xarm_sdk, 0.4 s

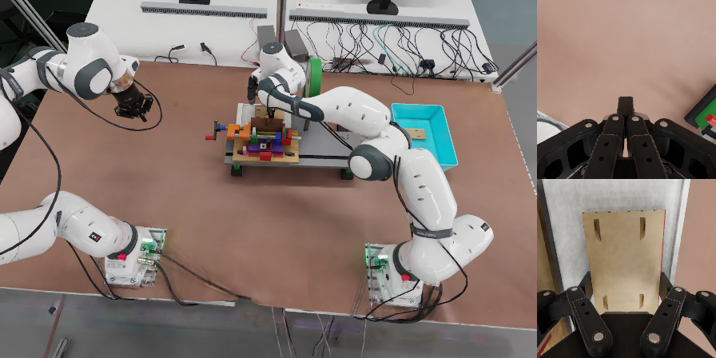R 588 9 138, 0 -1 -100, 100 4 0, 73. L 398 460 319, 1 0 -100, 58 -82 1, 1. Camera -163 -22 1113, 41 2 -91, 7 -100 1
right.set_servo_cartesian([587.6, 9.3, 138.0, 179.9, 0.5, 92.2])
right.set_gripper_position(706)
left.set_servo_cartesian([398.2, 459.9, 319.3, 179.7, -0.2, 35.4])
left.set_gripper_position(6)

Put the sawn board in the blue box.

right.set_servo_cartesian([586.4, 8.4, 181.3, 180.2, 0.3, 92.3])
right.set_gripper_position(316)
left.set_servo_cartesian([398.2, 459.8, 319.2, 179.7, -0.2, 35.4])
left.set_gripper_position(2)
